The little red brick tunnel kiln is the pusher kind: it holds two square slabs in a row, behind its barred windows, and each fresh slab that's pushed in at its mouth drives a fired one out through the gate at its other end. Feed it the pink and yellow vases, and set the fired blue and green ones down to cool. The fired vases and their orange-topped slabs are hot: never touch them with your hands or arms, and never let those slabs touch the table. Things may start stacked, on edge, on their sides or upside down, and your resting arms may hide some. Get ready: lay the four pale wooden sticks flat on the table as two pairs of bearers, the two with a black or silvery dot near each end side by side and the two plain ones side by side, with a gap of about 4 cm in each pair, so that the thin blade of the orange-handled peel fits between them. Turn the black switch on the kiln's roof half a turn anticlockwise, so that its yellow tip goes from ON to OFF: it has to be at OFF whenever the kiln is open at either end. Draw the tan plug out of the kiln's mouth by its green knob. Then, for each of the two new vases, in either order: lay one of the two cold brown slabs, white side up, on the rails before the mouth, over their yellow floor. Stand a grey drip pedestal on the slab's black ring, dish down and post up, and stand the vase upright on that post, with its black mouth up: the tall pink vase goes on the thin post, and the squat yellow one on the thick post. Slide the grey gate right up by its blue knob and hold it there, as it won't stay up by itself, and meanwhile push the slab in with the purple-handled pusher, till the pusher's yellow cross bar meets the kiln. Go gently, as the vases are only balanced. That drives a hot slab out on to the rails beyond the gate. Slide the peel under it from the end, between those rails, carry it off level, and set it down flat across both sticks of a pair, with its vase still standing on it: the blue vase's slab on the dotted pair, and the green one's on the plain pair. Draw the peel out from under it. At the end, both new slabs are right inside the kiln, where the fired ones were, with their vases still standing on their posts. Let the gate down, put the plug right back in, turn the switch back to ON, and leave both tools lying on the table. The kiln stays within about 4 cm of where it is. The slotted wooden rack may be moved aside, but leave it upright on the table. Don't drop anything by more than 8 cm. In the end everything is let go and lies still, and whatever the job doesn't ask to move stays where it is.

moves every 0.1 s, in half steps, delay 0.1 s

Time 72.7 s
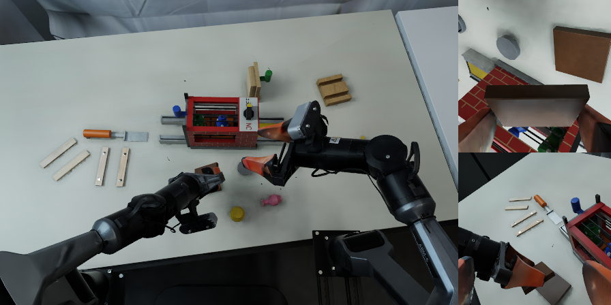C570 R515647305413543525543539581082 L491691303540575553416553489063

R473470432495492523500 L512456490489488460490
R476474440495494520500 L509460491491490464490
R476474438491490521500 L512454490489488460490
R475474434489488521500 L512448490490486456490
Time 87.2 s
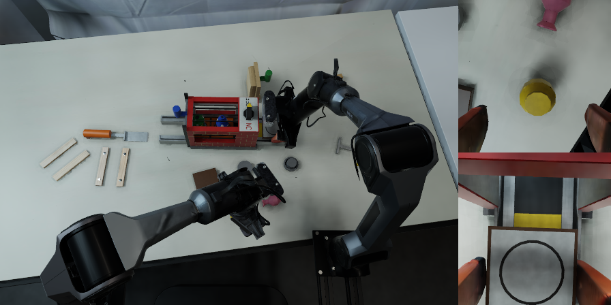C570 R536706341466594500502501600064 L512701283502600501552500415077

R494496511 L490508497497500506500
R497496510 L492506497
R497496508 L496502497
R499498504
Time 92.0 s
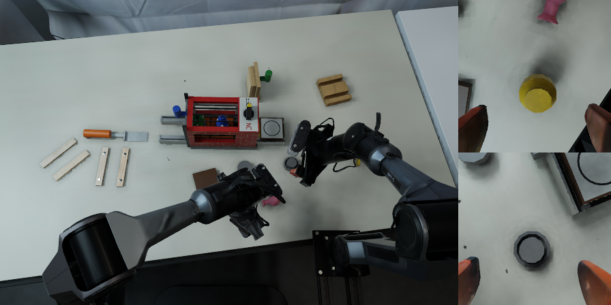C570 R551702317466593515543501590074 L511702283499600499552500415077

R507508495504510503500
R506506497504508501500
R506502501504506501500
R506496503
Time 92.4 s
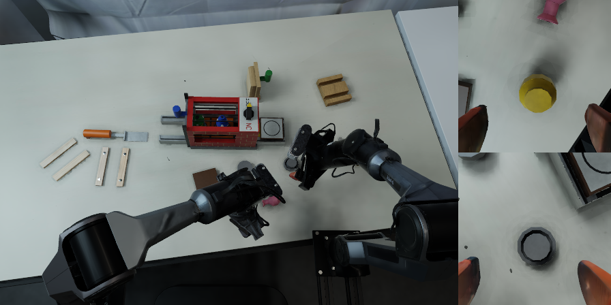C570 R551705316467593517547501588074 L511702283499600499552500415077

R504494503
R503494505
R503494505
R503494505
R504496503
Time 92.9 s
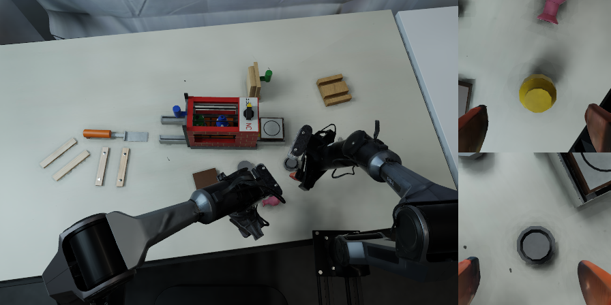C570 R551705316467593518548501588074 L511702283499600499552500415077

R502498502
hold
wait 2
R494518503500498500492
R489532507498498500492
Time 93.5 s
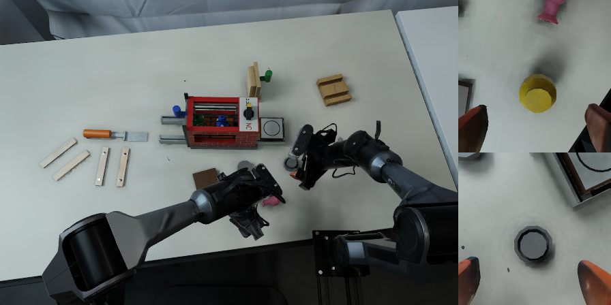C570 R552704316467592519549500587072 L511702283499600499552500415077

R485542506
R485542504
R486536502
R488532500
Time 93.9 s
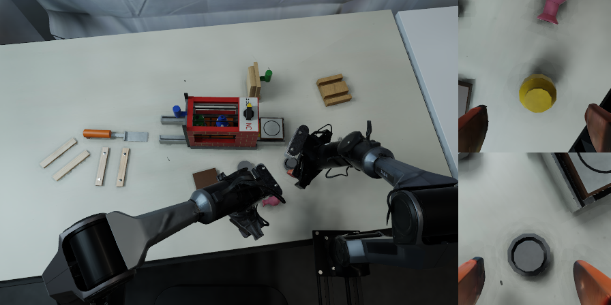C570 R550709318467592520549499587066 L511702283499600499552500415077

R490528499
R490526497
R490524497
R490524497
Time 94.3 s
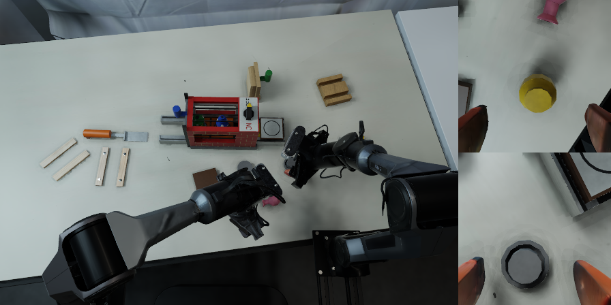C570 R549713319467592520549498587066 L511702283499600499552500415077

R493522495
R495518493
R495512493
R495510493
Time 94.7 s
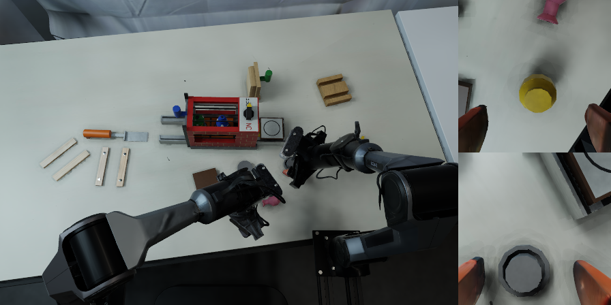C570 R549714320467592521549498587066 L511702283499600499552500415077

R495510491
R495510491
R497506494
R499504496
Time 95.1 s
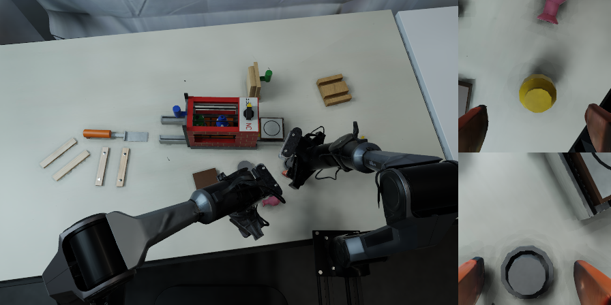C570 R548715319467593519549499587066 L511702283499600499552500415077

hold
hold
hold
hold
R500500500500498502463
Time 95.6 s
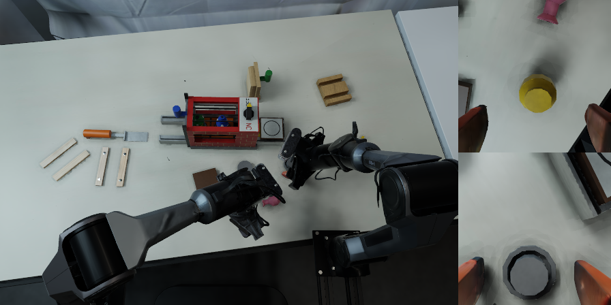C570 R548716319467593519549499587066 L511702283499600499552500415077

R500500500500498502463
R498500500500498502477
R498498500500500502490
R500498500500502502490
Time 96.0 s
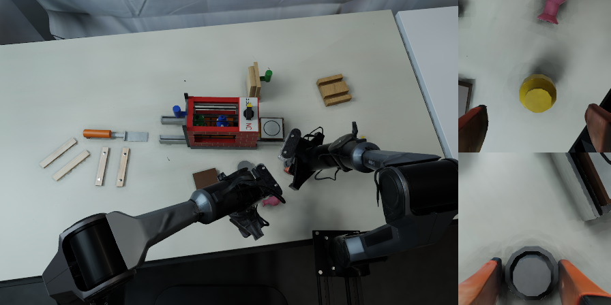C570 R548716319467593519547499588040 L511702283499600499552500415077

R500498500500502502490
R498478502
R496456501
R481428532
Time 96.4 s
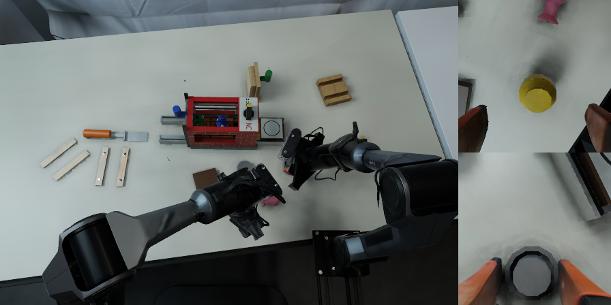C570 R548715318466593518548501588040 L511702283499600499552500415077

R464410566
R456420583504504499490
R457440579
R462458567
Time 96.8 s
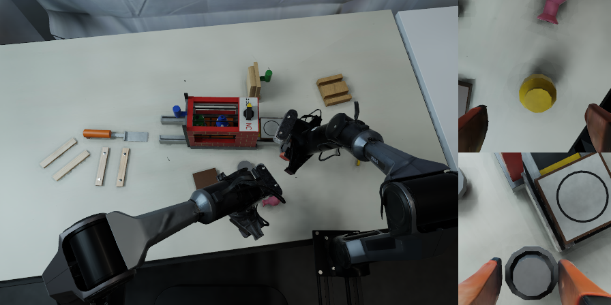C570 R543704327466592518548501587040 L511702283499600499552500415077

R468472556
R479482537
R483494534502504500490
R483502532
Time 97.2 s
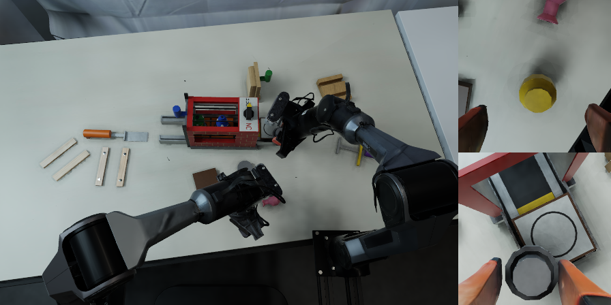C570 R538700334467593518549501587040 L511702283499600499552500415077

R483504534
R483502532506502499490
R486498530506502499490
R486498530506502501490
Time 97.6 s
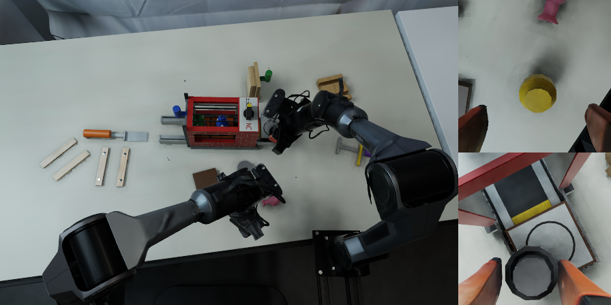C570 R536702337467593516550503587040 L511702283499600499552500415077

R487498533508502501490
R487498533508502499490
R488494531508502499490
R488492527508502501490
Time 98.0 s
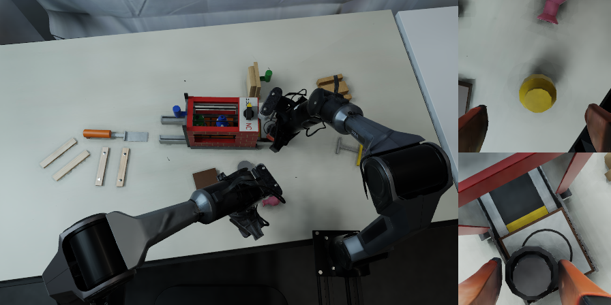C570 R535704339467593515550504586040 L511702283499600499552500415077

R493490523508502501490
R495490520508502499490
R495488520508502499490
R495488520510502501490
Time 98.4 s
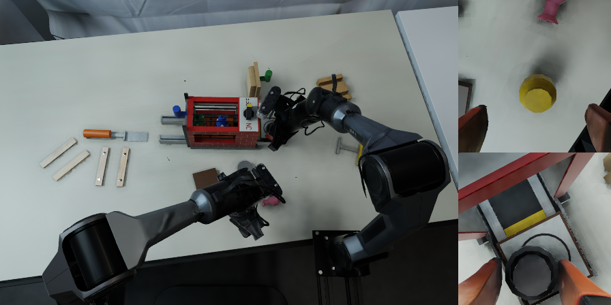C570 R535704339467593515550503586040 L511702283499600499552500415077

R496490518508500501490
R497494510
R497494506
hold
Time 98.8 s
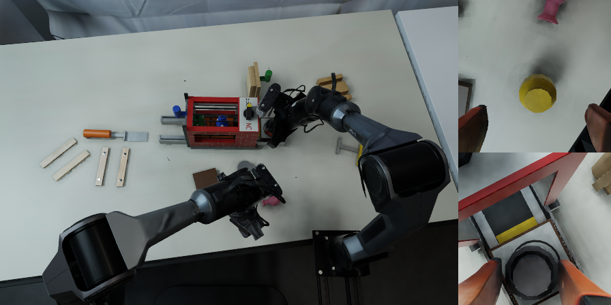C570 R534703342467593519551501586040 L511702283499600499552500415077

hold
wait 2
R500508502 L502522502500498500487
R500516502 L504538503500498500487
R500518502 L502538500500498500493
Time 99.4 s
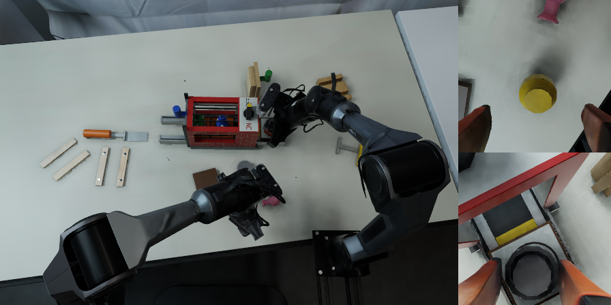C570 R534703342467592519551500586040 L511703283499600499552500415068

R500522498 L502538500
R503522494 L498536498
R503522492 L498534498
R503520490 L496530497
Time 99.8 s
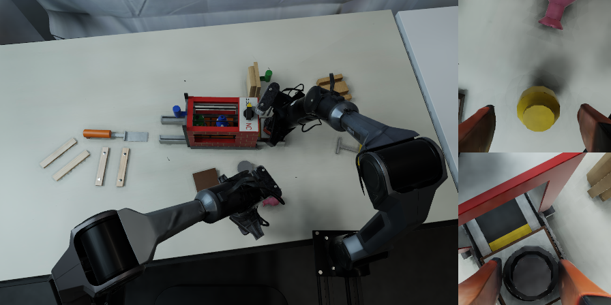C570 R534704344466592521551499586040 L512708283499600499553500415065

R504518488 L496526497
R504516488 L497524495
R504516488 L497524495
R504516488 L497524495
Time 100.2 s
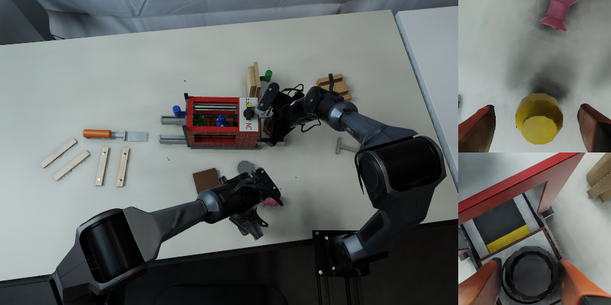C570 R534705344466592521551499586039 L512711283499600500553500415065

R504512488 L497520495
R503506492 L496514497
R500504498 L497510495
L497508495
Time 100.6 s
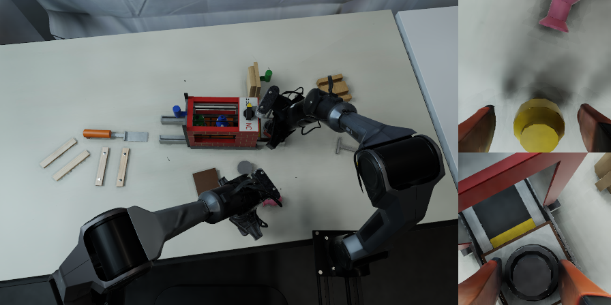C570 R534707342467592519551500586039 L512713283499600500553500415065

L497508495
L497508495
L496506497
L498504498
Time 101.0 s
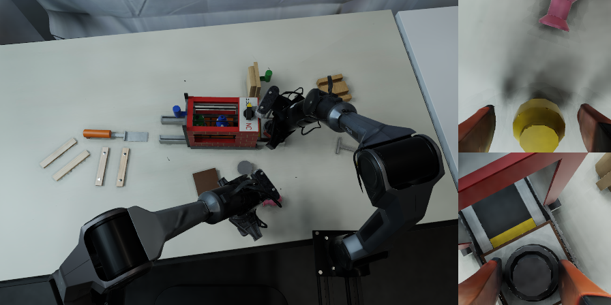C570 R534707342467592519551501586039 L511714283499600500553500415065

hold
hold
hold
R500498500502500500517 L500500500500498500462
R500498500502500500517 L500500500500498500462
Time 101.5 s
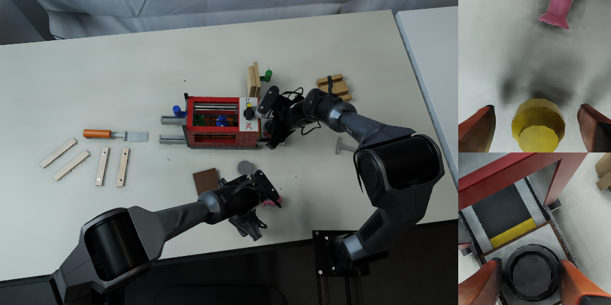C570 R534707342467592519551501586042 L511714283499600499553500415057

R500498500500500500512 L500500500500498500477
L500498500500500500490
L500498500500500500490
L500500500500500500490
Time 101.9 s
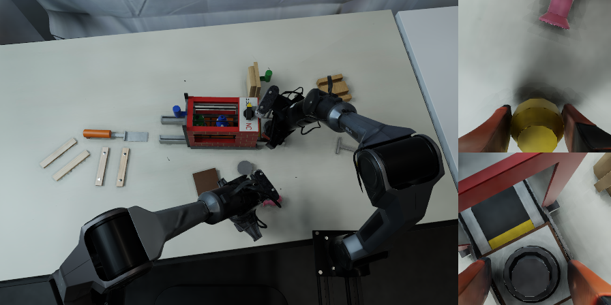C570 R534707343467592520551500586056 L511714283499600499553500415038

hold
R511476491
R520450487
R523434483499512506500 L498474500
R525430481496526512500 L496448499502500498490
R519436480496538518500 L498430502510500489490
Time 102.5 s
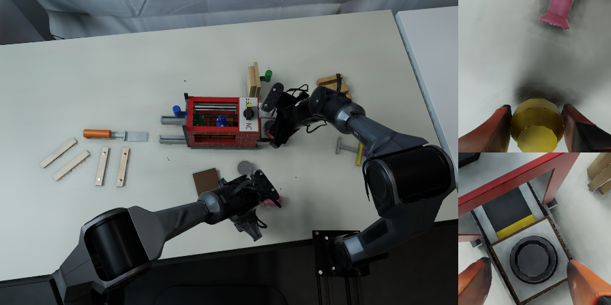C570 R536700341466592521552500585056 L511714283499600499553500415038

R513444478493542521500 L499420504519498478490
R506450475492544525500 L497424504524498471490
R502450474492544527500 L497432506527498467490
R500450472492544529500 L499438506527500465490
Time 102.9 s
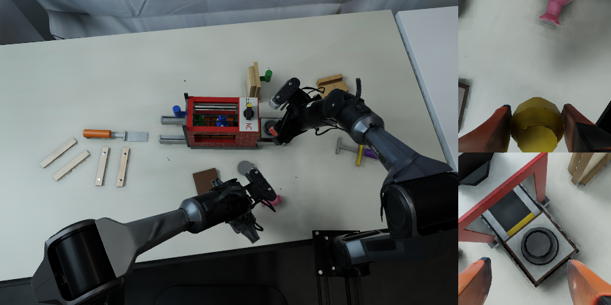C570 R538691338462589527569508572056 L510703282509599507555501417038

R498450471492544531500 L501438506527500463490
R496450469492542531500 L503438506527500463490
R494448469491542533500 L503438506526500461490
R493448467491540533500 L503438506524500461490
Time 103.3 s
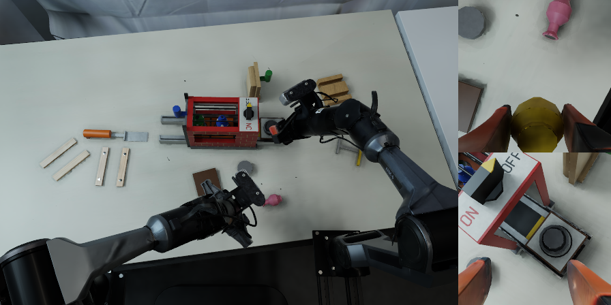C570 R537683333455583533581522554056 L509695282526594520556502417038

R491448464491540535500 L503436506522500459490
R489448460491538535500 L503436506522500459490
R488448458489536537500 L501436506522500459490
R484448457490534539500 L501434506520500458490
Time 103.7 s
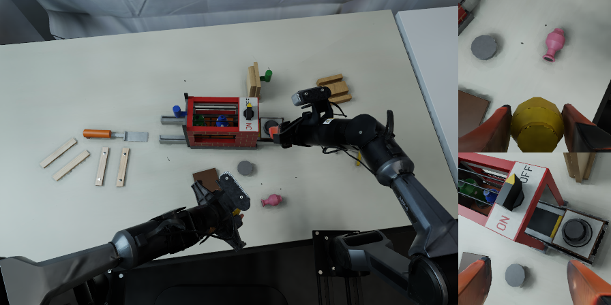C570 R535675326449576539585539535056 L508687282544584530557499418038

R482448453490532541500 L501434504520502456490
R479448451490528543500 L501432504518502456490
R475448446488526543500 L499432504516502456490
R472448443488522545500 L499430506516502456490
